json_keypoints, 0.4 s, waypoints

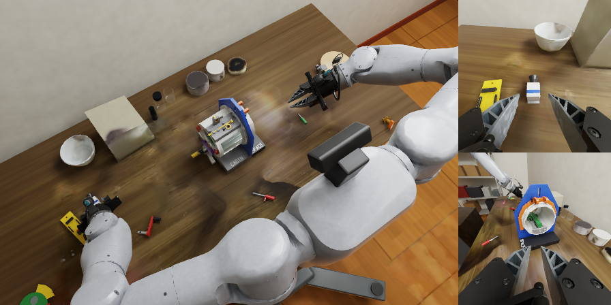R 363 -230 174, 26 85 -46, 95 -30 0, 16. L 461 469 44, 70 10 -71, 14 -99 0, 50. Camera -34 286 1134, 35 -23 -91, -56 -83 0
{"right": {"points": [331.2, -331.3, 228.8, 345.8, -224.2, 173.8, 380.2, -234.9, 173.8]}, "left": {"points": [377.3, 457.1, 129.3, 465.8, 434.8, 43.9, 455.9, 503.9, 44.2]}}

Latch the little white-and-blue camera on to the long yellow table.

{"right": {"points": [331.1, -331.0, 228.9, 345.6, -223.8, 173.8, 380.5, -234.7, 173.9]}, "left": {"points": [381.7, 457.8, 126.4, 469.8, 439.1, 41.1, 460.8, 501.2, 41.3]}}
